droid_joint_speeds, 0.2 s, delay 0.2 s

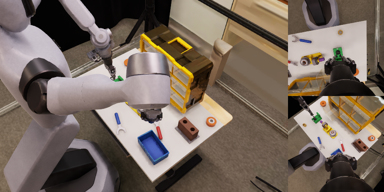R joints -102 -43 31 123 93 -20 -6, 342 -260 170, 17 20 -97, 77 -64 0, 0. L joints 141 51 -73 -110 31 -14 42, 393 162 89, 12 -2 -99, 12 99 0, 31. Camera -55 -728 1128, 38 50 -78, 79 -61 0

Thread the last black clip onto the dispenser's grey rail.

[0.00, 0.00, 0.00, 0.00, 0.00, 0.00, 0.00, 1.00, 0.01, 0.01, 0.00, 0.00, 0.00, 0.01, 0.00, 1.00]
